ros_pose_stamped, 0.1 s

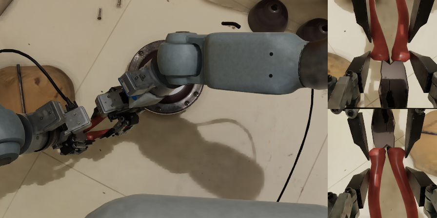R 289 187 156, -34 60 -72, 87 49 0, 50. L 276 210 162, 21 -36 -91, -86 -50 0, 50. Camera 100 28 1198, 22 1 -97, 6 -100 0
right_pose: {position: {x: 0.2889, y: 0.1869, z: 0.1555}, orientation: {x: -0.469, y: -0.801, z: -0.188, w: 0.322}}
right_gripper: {position: 0.0496}
left_pose: {position: {x: 0.2758, y: 0.2103, z: 0.1617}, orientation: {x: 0.847, y: -0.488, z: 0.182, w: 0.105}}
left_gripper: {position: 0.0497}

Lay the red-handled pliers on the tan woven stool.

right_pose: {position: {x: 0.2888, y: 0.1868, z: 0.1554}, orientation: {x: -0.469, y: -0.800, z: -0.188, w: 0.323}}
right_gripper: {position: 0.0150}
left_pose: {position: {x: 0.2757, y: 0.2102, z: 0.1618}, orientation: {x: 0.847, y: -0.488, z: 0.182, w: 0.105}}
left_gripper: {position: 0.0081}
